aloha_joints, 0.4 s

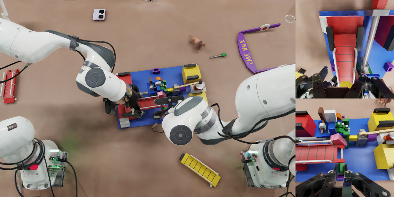R joints 57 9 17 -141 -65 146 123, 197 -63 91, 49 6 -87, 14 -99 1, 17. L joints 29 63 -85 -144 92 134 143, 215 50 123, 4 -41 -91, 99 13 -1, 72. Camera -94 15 1027, 35 1 -94, 1 -100 -1
[0.499, 1.104, -1.485, -2.507, 1.602, 2.333, 2.501, 0.85, 0.988, 0.162, 0.293, -2.456, -1.127, 2.544, 2.139, 0.20]

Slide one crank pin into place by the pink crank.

[0.505, 1.104, -1.446, -2.508, 1.611, 2.333, 2.497, 0.84, 0.988, 0.162, 0.293, -2.456, -1.127, 2.544, 2.139, 0.43]
